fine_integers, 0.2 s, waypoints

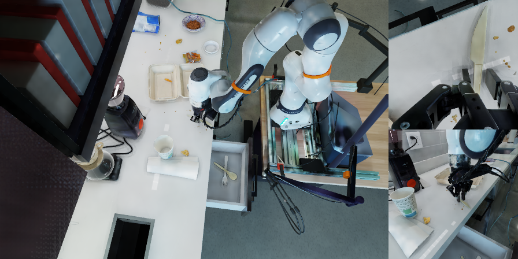R 452 115 13, 0 0 -100, 38 93 0, 28. Camera 407 732 1114, 5 -45 -89, -100 -9 -1
45199,11476,1263,-6063,-30807,-18,2767

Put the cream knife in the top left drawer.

45247,11487,1260,-6078,-30813,0,2755
